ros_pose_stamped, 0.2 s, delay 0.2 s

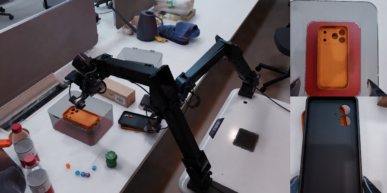R 293 148 30, 58 13 -80, 23 -97 1, 81. L 520 280 146, 47 0 -88, 5 -100 3, 87. Camera -120 866 853, 40 -66 -63, -85 -52 0
right_pose: {position: {x: 0.2928, y: 0.1475, z: 0.0296}, orientation: {x: -0.943, y: -0.109, z: -0.312, w: 0.032}}
right_gripper: {position: 0.0809}
left_pose: {position: {x: 0.5201, y: 0.2800, z: 0.1463}, orientation: {x: 0.970, y: 0.030, z: 0.242, w: 0.009}}
left_gripper: {position: 0.0871}

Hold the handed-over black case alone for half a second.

right_pose: {position: {x: 0.2939, y: 0.1447, z: 0.0737}, orientation: {x: -0.944, y: -0.104, z: -0.310, w: 0.038}}
right_gripper: {position: 0.0679}
left_pose: {position: {x: 0.4934, y: 0.2393, z: 0.1606}, orientation: {x: 0.974, y: 0.030, z: 0.203, w: 0.098}}
left_gripper: {position: 0.0886}
